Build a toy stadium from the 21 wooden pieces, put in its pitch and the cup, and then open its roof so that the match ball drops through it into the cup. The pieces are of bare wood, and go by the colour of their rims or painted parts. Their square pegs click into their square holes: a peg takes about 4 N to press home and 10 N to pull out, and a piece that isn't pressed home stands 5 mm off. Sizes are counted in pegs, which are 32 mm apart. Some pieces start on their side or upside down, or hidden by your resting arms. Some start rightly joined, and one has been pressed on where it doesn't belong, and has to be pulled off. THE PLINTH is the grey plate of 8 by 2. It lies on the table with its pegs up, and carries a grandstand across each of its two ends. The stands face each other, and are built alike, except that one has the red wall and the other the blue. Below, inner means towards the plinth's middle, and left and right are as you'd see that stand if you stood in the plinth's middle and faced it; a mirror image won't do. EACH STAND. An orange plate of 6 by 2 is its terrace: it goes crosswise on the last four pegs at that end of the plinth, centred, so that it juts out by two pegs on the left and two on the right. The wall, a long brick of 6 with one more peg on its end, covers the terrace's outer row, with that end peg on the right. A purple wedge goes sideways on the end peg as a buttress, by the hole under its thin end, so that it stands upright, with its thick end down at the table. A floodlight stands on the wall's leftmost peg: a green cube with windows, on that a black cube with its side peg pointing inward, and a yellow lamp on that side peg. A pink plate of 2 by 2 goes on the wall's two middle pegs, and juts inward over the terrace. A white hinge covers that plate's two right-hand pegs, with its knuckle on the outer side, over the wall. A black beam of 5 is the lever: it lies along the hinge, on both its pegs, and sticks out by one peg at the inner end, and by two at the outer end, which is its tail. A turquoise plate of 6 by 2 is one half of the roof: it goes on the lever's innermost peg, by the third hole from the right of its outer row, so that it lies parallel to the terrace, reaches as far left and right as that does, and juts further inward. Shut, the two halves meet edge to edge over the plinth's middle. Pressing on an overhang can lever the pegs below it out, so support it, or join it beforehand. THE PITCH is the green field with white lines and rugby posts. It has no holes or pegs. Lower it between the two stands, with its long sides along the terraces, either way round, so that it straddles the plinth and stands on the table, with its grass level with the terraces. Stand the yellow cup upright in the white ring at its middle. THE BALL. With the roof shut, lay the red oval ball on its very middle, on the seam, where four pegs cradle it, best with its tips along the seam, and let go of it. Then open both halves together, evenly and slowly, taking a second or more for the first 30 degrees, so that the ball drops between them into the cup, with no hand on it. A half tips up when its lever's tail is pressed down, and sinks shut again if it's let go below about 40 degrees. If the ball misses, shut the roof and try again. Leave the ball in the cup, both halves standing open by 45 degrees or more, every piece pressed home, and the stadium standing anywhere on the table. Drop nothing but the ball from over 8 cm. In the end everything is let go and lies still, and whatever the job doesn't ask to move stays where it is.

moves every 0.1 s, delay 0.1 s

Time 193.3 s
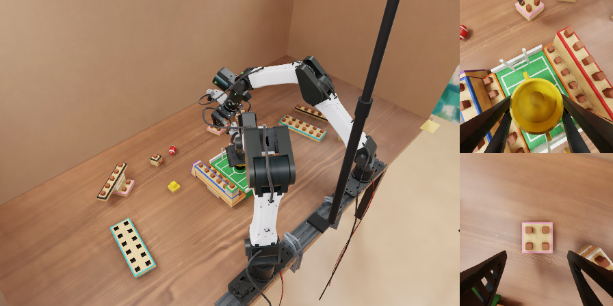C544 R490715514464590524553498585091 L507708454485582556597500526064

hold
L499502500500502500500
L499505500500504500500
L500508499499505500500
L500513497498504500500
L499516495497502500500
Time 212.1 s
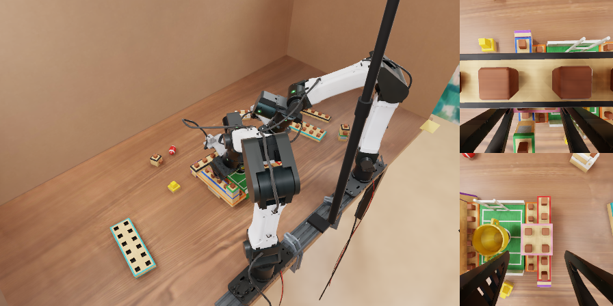C544 R529700466473590533574498568083 L493705435472590534576499565063

L500506492
L500506492
L500505493
L500502496
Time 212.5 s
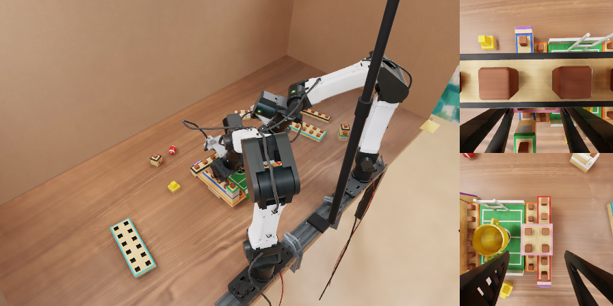C544 R529700466473590533574498568083 L493706434472591532575500566063

hold
hold
hold
hold
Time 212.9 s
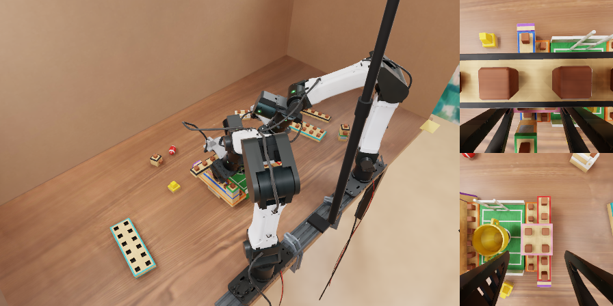C544 R529700466473590533574498568083 L493707433472591531574500567063

hold
L500500500
L500501501
L500502501
L500502501
L500504501499500500490
L500506501498500499490
L499505501
L500505502
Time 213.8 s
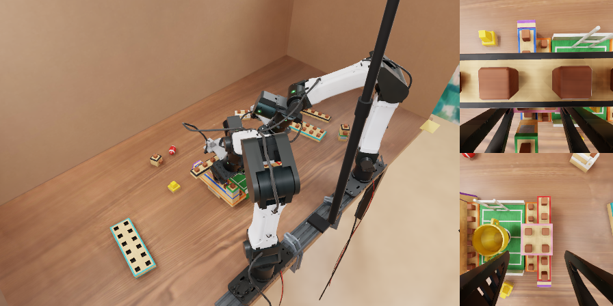C544 R529700466473590533574498568083 L493707433472591530574501567063

L500503502
L500503502
L500503502
L500503502
L500503502
L500503502
L501502502
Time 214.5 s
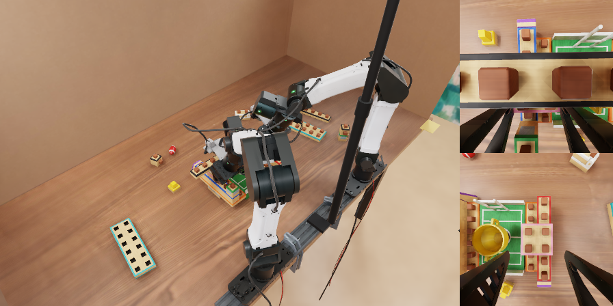C544 R529700466473590533574498568083 L493708433472591530574501567063

L501502501
hold
L501498500
L501498500
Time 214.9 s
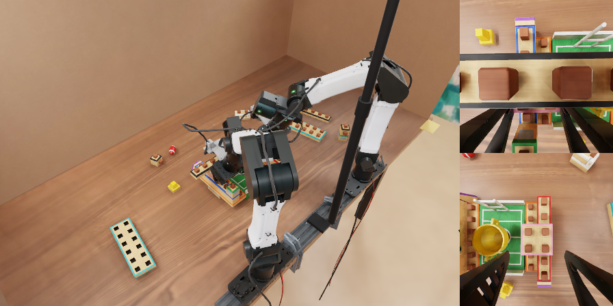C544 R529700466473590533574498568083 L493709433472591529574501567063

L501498500
L501498500
L501498501
L500500500502500500490
L500502500503500500490
L505513488498500497490
L510523477493501494490
L515529468489501493490
L519536459485501491490
L523542452481501491490
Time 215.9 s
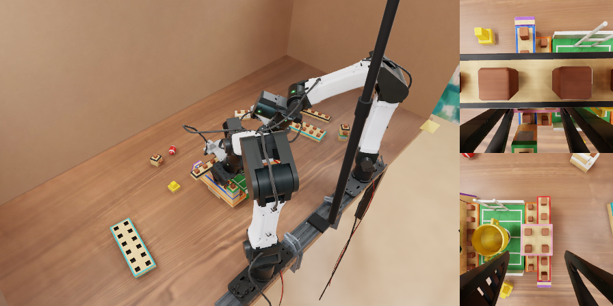C544 R529700466473590533574498568083 L493709433472591530574500567063

L526548445477502490490
L524545448478502490490
L522543449476502488490
L521541451473502485490
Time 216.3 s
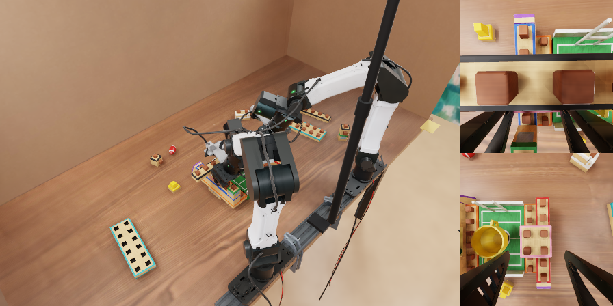C544 R529700466473590533574498568083 L493710432473592528574501568063

L521540455478502485490
L520538458484502486490
L513527473492502493490
L506515488498502500490
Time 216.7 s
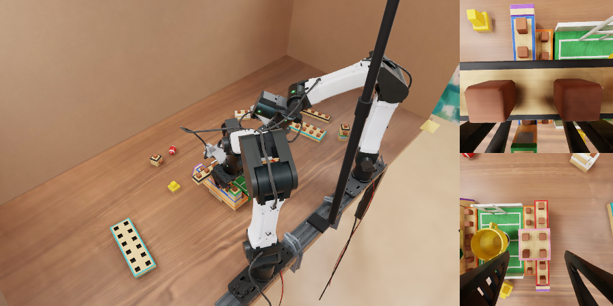C544 R529700466473590533574498568083 L494711430477594524573500568063

L498503502503502504490
L492494513508501508490
L493495511507501507490
L493496509505501506490
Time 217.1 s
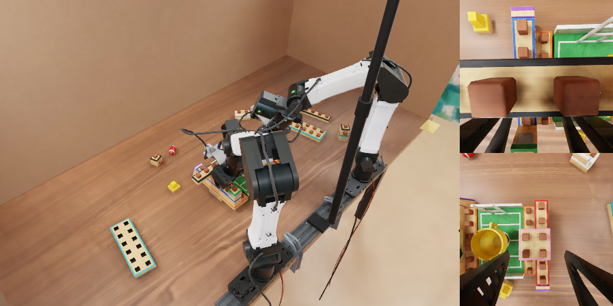C544 R529700466473590533574498568083 L494711431476593527574499568063

L495496506504500504490
L495496506504500504490
L495496506504500504490
L496496506504500504490
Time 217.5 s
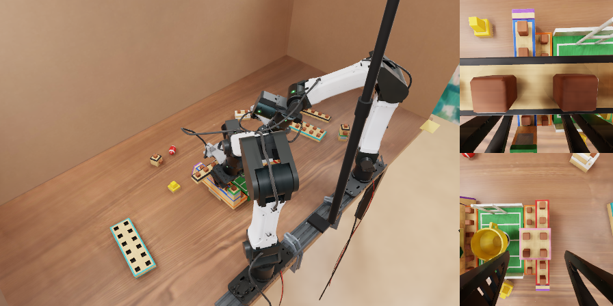C544 R529700466473590533574498568083 L493711431475593528574500567063

L496496504503499503490
L497496503502499502490
L497497502502499502490
L498497502
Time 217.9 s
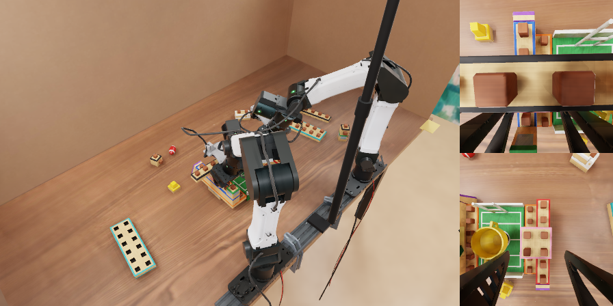C544 R529700466473590533574498568083 L493711432474592530575500566063

L498497501
L498497500
L498497500
L499497500
L499497500
L499497500
L498497500
L498497500
L499498500
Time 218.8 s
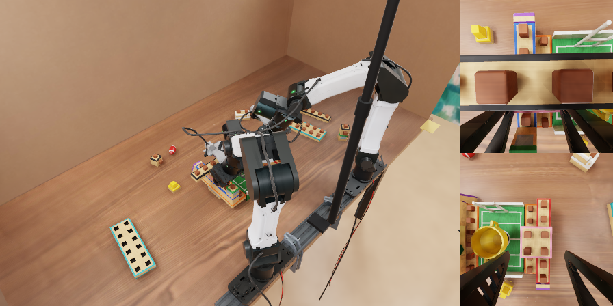C544 R529700466473590533574498568083 L493710433473591531575500566063

hold
hold
hold
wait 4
R493502514500505498500 L500499501500500500521
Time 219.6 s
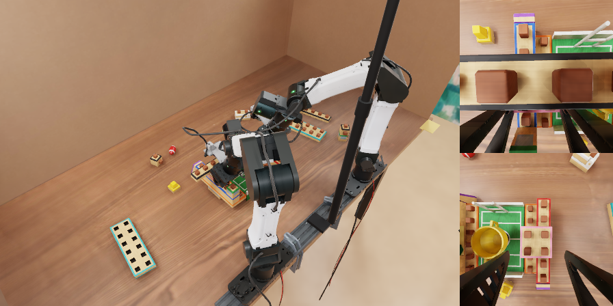C544 R529700466473590533574498568083 L493710433473591531575500566063

R487505528499510497500 L500499500500500500521
R480504544499516497500 L501501500499501499514
R479502555499520497500 L504509498496502497500
R477501563500522499500 L509497494496503497500
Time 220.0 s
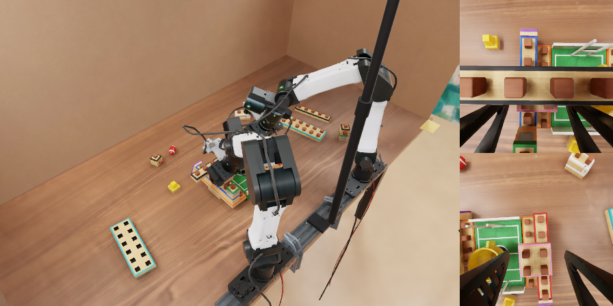C544 R522700475478591535579496561083 L491707434469589534573499569082

R479503567500524500500 L512482491497503498500
R486509570500524499509 L511461495
R491514571500524499509 L509444504503501499500
R498520571499523499500 L494443518503497500500
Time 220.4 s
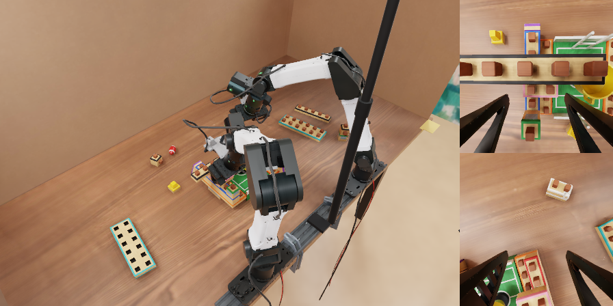C544 R513702498487591540591496540089 L493700430471591530573502568082

R503523570499522500500 L482451526501494500500
R507527562499520500500 L467469536500492501500
R510529554499517499500 L455487539498490501500
R506522536500511500500 L447506538498489501476
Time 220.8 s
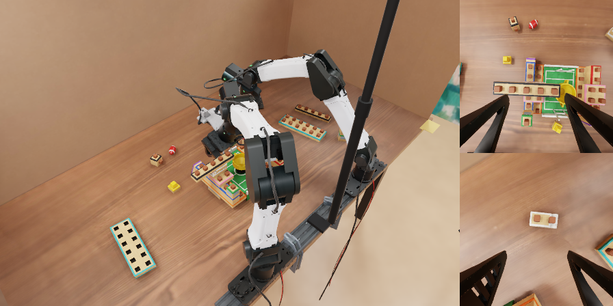C544 R511709521495590542598496520091 L487681441467588533569498572082

R502513524501507502500 L443517537498489501476
R501505511501504502500 L442528533498490501489
R499500506501503502500 L442534531499491501500
R502501503 L443541524498492501500
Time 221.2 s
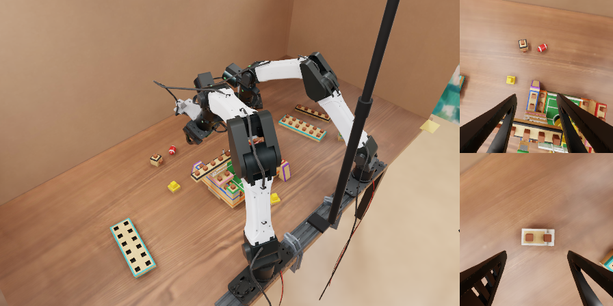C544 R512713529497590543599497514091 L467684455461587529558499581060

R502502502 L443546520497492501500
R503503502 L445551515497493500500
R503503502 L447554512497494500500
R503503502 L454554506496496500500
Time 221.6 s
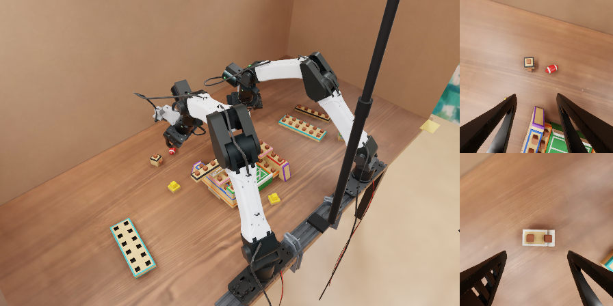C544 R511713529496590544599497514091 L448697463456586526548498588059

R503503501 L460552504496497500500
R502502501 L474543504497500499500
R502501500 L484535506497502499500
L493524504497504499500
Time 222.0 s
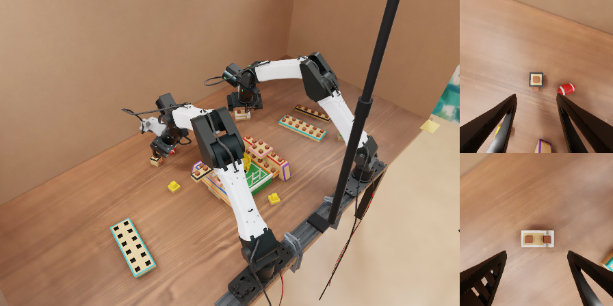C544 R512713529497590544599498512091 L435710465453585523542498591059

L498517503498504498500
L500514500497503498500
L500514500498503498500
L500515499497503498500
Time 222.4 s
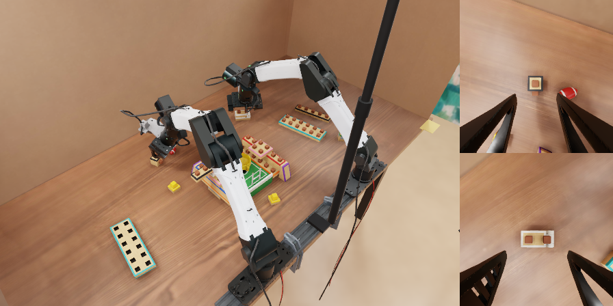C544 R512714529497590544599498512091 L434711466453585524543499590059

L501516498497503497500
L501515498497503497500
L501510499498502498500
L501503500
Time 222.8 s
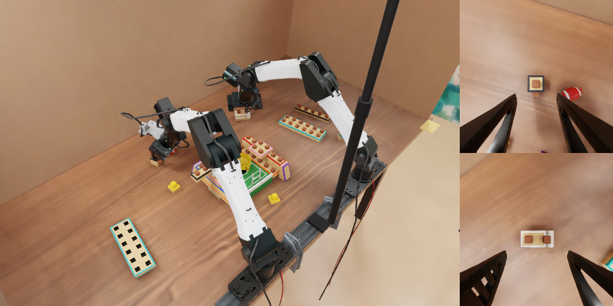C544 R512714529497590544599498512091 L434715466454586523545500590059

hold
hold
hold
hold
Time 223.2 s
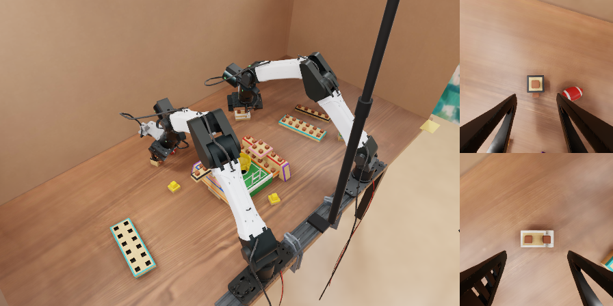C544 R512714529497590543599497512091 L434715466455586523545500589059

hold
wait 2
R500508504 L496507502
R500516507 L492515503
R499524510 L489523504
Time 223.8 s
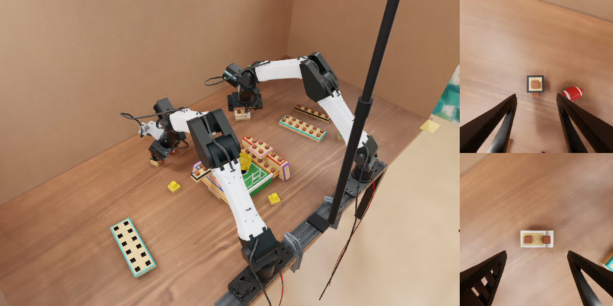C544 R512714530497590544599498511091 L434716466455586523546500589059

R499530511 L488527504
R499528509 L489523504
R498523507 L490517504
R497515505 L492509505
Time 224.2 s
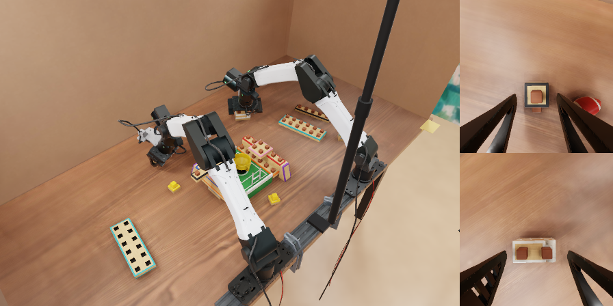C544 R513722533498590543599497510091 L431724467456587522545501589059

R496511504 L493506504
R496507503 L495503503
R495505502 L496503502
R495503502 L497502501
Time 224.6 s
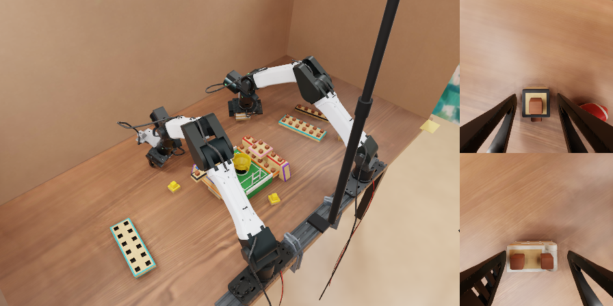C544 R513724534499590543599496510091 L429726468456587522545500589059

R494503502 L497502501
R494503502 L497502501
R494503502 L497502501
R495502501 L498502500
R496499501
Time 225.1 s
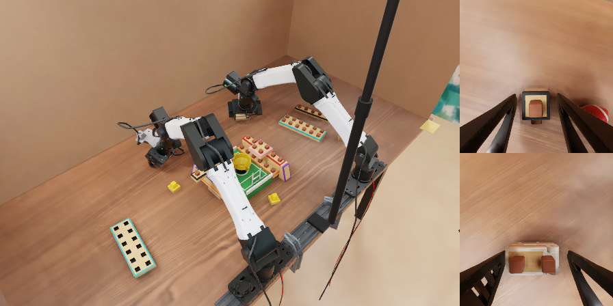C544 R513725534499590543599496511091 L429726468455587523545500589059

R496497501
R497498500
R498499500
hold
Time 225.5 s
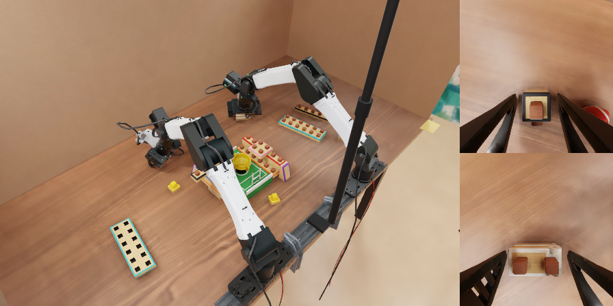C544 R512725535498590543599497512091 L429726468455586523545500589059

hold
R500499500500500500460 L500500500500500500460
R500499500500500500460 L500500500500500500460
R500500500500500500480 L500500500500500500480
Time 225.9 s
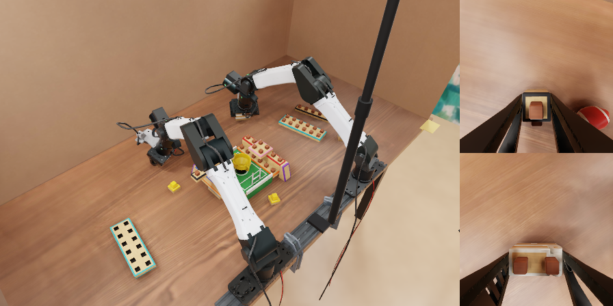C544 R512725535497590543599497512067 L429726468455586523545500589034

R500500500500500500489 L501500500500500500488
R500500500500501500489 L500500500500500500488
R500500500500501500489 L500500500500500500488
hold
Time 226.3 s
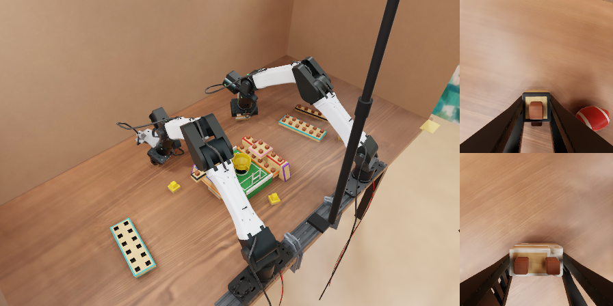C544 R512725535497590543599497512063 L429726468455586523545500589031

hold
R500479499501500501490 L500477500501500501490
R498456498502499502490 L499454501503500502490
R495444480502495502490 L496447489503489499490
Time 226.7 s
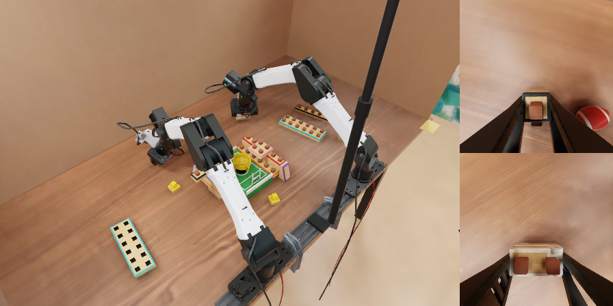C544 R512725534499591542599496512063 L429726467456587522545501589031

R490435464502491503490 L492441479506478498490
R490430448503487504490 L489445469508466498490
R490435434502484503490 L487454461508458499490
R498447428501483501490 L490465457507454500490
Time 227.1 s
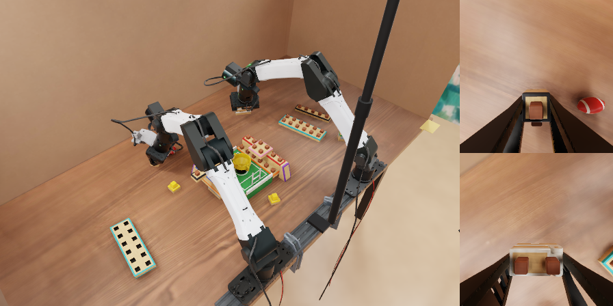C544 R511709524495590543598497519063 L430719459460591511528501596031

R505456429500483500490 L492472455506452501490
R513463429500482500490 L496475452505451503490
R518466428500482501490 L498476450503450504490
R523471428500481501490 L500478447501450506490
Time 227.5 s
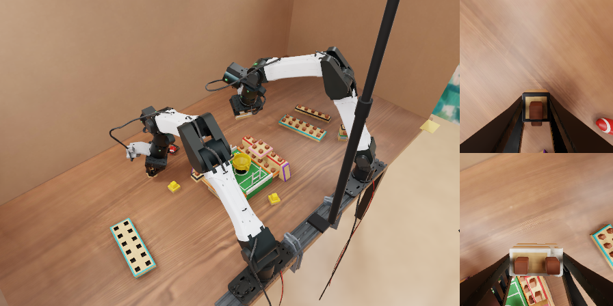C544 R512697502488590541593496537063 L430718445465593492485503599031

R526475429501480502490 L503482445499450508490
R532485431501480502490 L503484447498451511490
R536492433500480501490 L504486447497452513490
R536505443500482501490 L504497451495457513490
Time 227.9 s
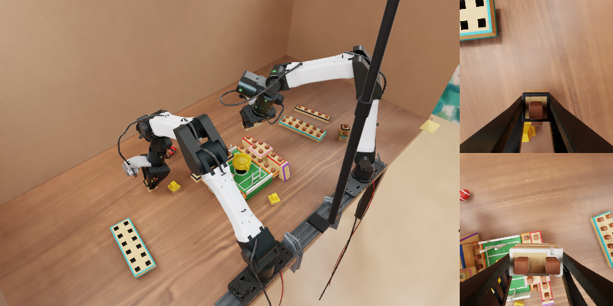C544 R520692479479590537583497555063 L431718429472592471442507581031

R534514453500484501490 L506509454493461513490
R521525473500489500490 L504517468495473510490
R508530488500494500490 L503525479496483508490
R503521496 L503522486496491505490
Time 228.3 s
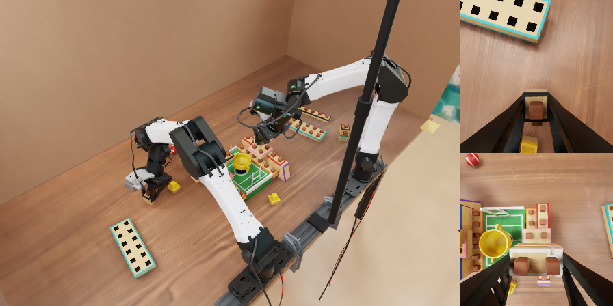C544 R528696466472590534575498566063 L432722419476588459418503557031

R506514496500498497490 L505517487495495502490
R507508496500498497490 L504509489495497501490
R506506496 L503506490496497501490
R506505497 L500503494497498502490
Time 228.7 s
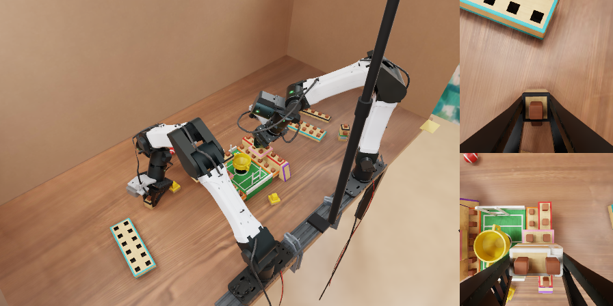C544 R527700466472590534574498567063 L432726418476587458415502553031

R506505497 L498501498499498503490
R505504497 L498501497498498502490
R503501497 L499501497498498502490
R501499498 L499501497498498502490
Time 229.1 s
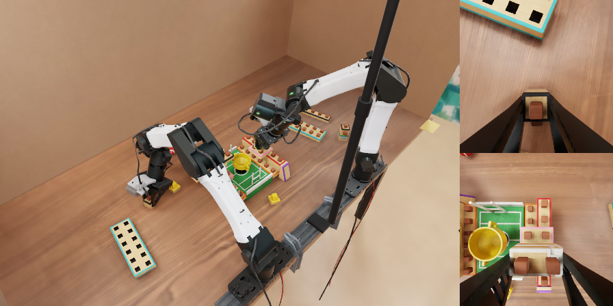C544 R528701466473590534574497567063 L432726418475587458415501552031

R500498499 L500501496498498502490
R500498500 L500501496
R500497500 L500501496
R499497500 L500501496
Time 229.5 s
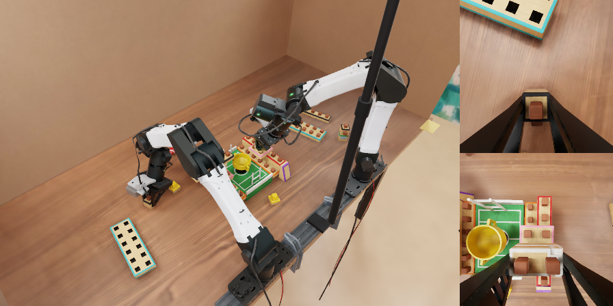C544 R529702465474590533573496568063 L432726418475587458414500552031

R499497500 L500501497
R499497500 L501501498
R500498500 L501501498
hold
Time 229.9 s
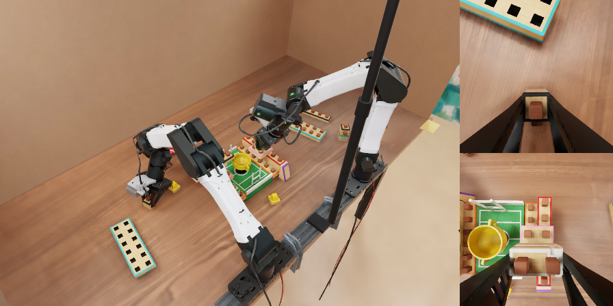C544 R529701465473590533573497568063 L431726418474586457414499551031

hold
hold
L502501499
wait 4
R501501499
R501501499499500500490
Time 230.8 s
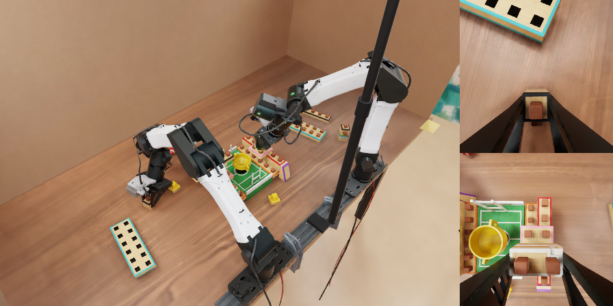C544 R529701465473590534573497568063 L431726418474586457414499551031

R501502499
R500502499499501499490
R501505500499501498490
R501508500499501497490
R501507500499501497490
R501507500
R500507500
R500507500
R500507500
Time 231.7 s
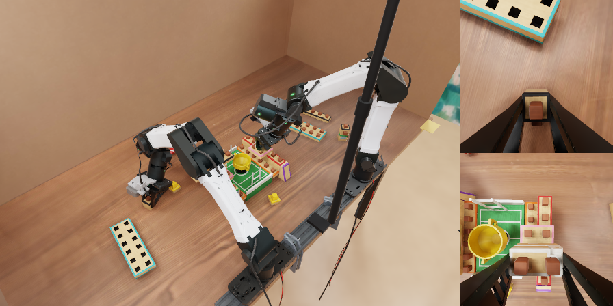C544 R529701465473590533573497568063 L431726418473586456414499551031

R500505500
hold
hold
hold
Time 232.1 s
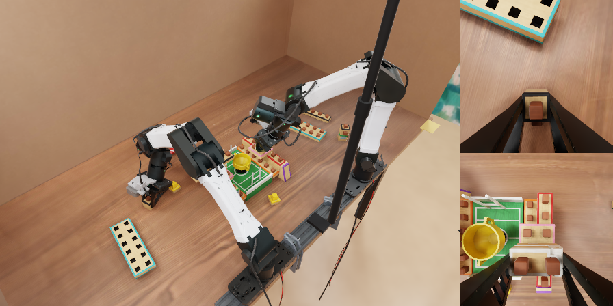C544 R529703465475591533573496568063 L431726418473586456414499551031

R498498501
R498498501
R499498500
hold
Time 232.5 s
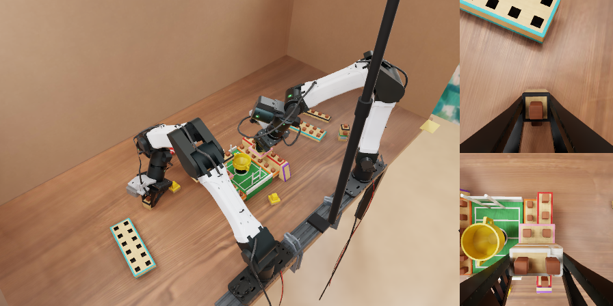C544 R529703465476591532573496568063 L431726418473586456414499551031

hold
R500501500501500502490
R500504500501500504490
R510514497499500499490
R520523493497499494490
R528528490496499490490
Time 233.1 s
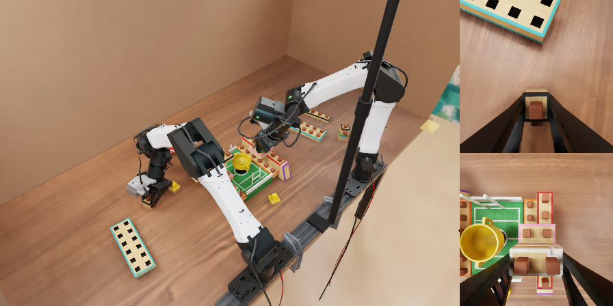C544 R529704465475591533574496568063 L431726418473586456414499551031

R536535486495499486490
R543540485493499484490
R550545484491499481490
R548543485488499479490
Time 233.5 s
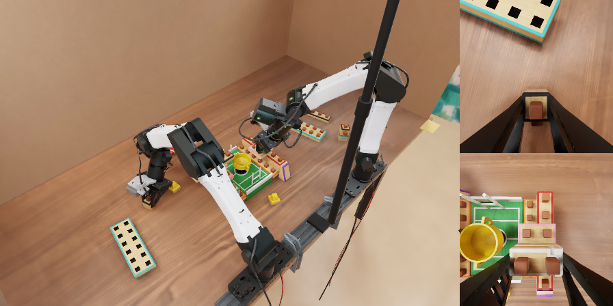C544 R529705465474590534574497567063 L431726418473586456414499551031

R546541486485499476490
R543540483488497476490
R542540482492496477490
R529529488496497487490
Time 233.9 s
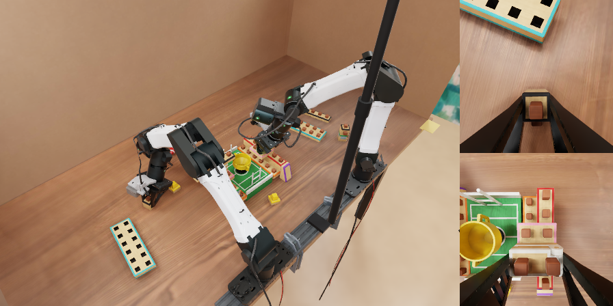C544 R530705464477592531575496567063 L431726418473586456414499551031

R517517497499498495490
R506506501502499501490
R494495506505499506490
R496496504504499504490
